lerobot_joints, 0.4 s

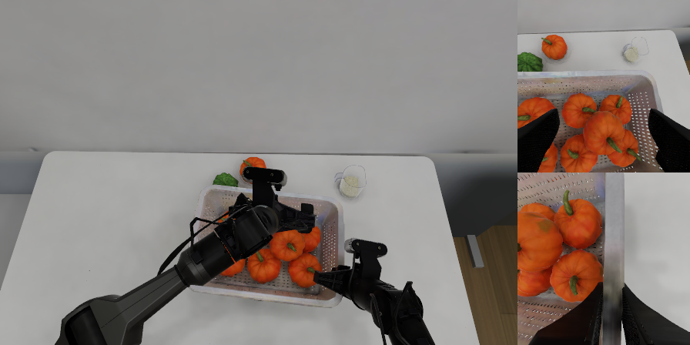R joints 10 66 -39 15 39 9, 263 -223 178, 49 23 -84, -6 -95 -29, 14. L joints -54 115 -119 17 64 -52, 359 -92 280, 54 -29 -79, -18 -96 23, 97. Camera 29 -49 1002, 50 1 -87, 4 -100 2
{"right_j1.pos": 10.4, "right_j2.pos": 65.9, "right_j3.pos": -38.7, "right_j4.pos": 14.8, "right_j5.pos": 39.1, "right_j6.pos": 9.2, "right_grip.pos": 14, "left_j1.pos": -53.9, "left_j2.pos": 115.2, "left_j3.pos": -119.0, "left_j4.pos": 16.6, "left_j5.pos": 63.8, "left_j6.pos": -52.1, "left_grip.pos": 97}

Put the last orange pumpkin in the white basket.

{"right_j1.pos": 10.4, "right_j2.pos": 65.9, "right_j3.pos": -38.7, "right_j4.pos": 14.8, "right_j5.pos": 39.1, "right_j6.pos": 9.2, "right_grip.pos": 0, "left_j1.pos": -41.2, "left_j2.pos": 114.4, "left_j3.pos": -126.2, "left_j4.pos": 3.6, "left_j5.pos": 65.0, "left_j6.pos": -27.8, "left_grip.pos": 100}
